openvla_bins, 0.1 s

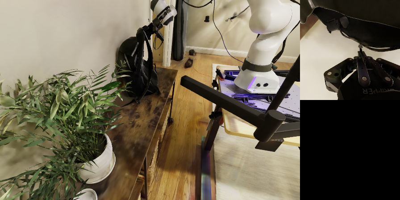R -92 -481 1207, -78 51 37, -52 -21 -83, 6. Camera 656, 0 -79 -62

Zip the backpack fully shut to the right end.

127 128 128 128 128 128 1
